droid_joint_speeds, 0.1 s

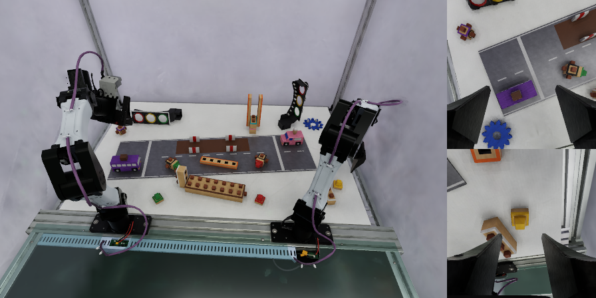R joints -35 101 77 -61 -1 -21, 242 -490 81, 7 -3 -100, -24 -97 1, 54. L joints 21 62 66 -47 28 24, 289 347 240, 76 -20 -62, -26 -97 0, 88. Camera -459 -83 819, 72 5 -69, 6 -100 -1

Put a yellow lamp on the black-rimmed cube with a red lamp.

[0.00, 0.00, -0.02, 0.01, -0.01, -0.01, 0.38, 0.00, 0.00, 0.00, 0.00, 0.00, 0.00, 0.00]
